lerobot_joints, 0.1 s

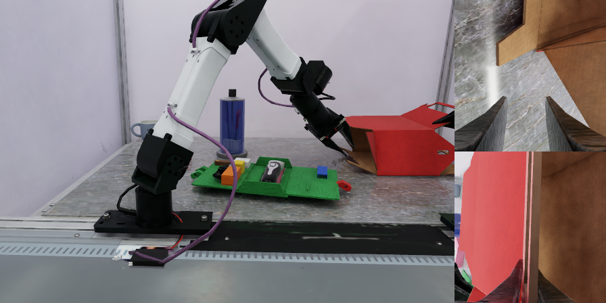R joints -35 105 55 14 -62 34, 405 -393 130, 81 52 -27, -1 -46 -89, 2. L joints -45 121 84 -10 15 -60, 328 -121 72, 29 -65 -70, 5 -72 69, 26. Camera -551 157 300, 96 4 -26, 4 -100 0
{"right_j1.pos": -35.2, "right_j2.pos": 104.7, "right_j3.pos": 54.6, "right_j4.pos": 13.8, "right_j5.pos": -62.1, "right_j6.pos": 33.8, "right_grip.pos": 3, "left_j1.pos": -44.6, "left_j2.pos": 120.9, "left_j3.pos": 84.3, "left_j4.pos": -9.6, "left_j5.pos": 15.0, "left_j6.pos": -60.1, "left_grip.pos": 30}

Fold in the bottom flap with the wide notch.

{"right_j1.pos": -35.2, "right_j2.pos": 104.7, "right_j3.pos": 54.6, "right_j4.pos": 13.8, "right_j5.pos": -62.1, "right_j6.pos": 33.8, "right_grip.pos": 0, "left_j1.pos": -41.9, "left_j2.pos": 121.9, "left_j3.pos": 79.8, "left_j4.pos": -0.5, "left_j5.pos": 22.5, "left_j6.pos": -59.3, "left_grip.pos": 31}
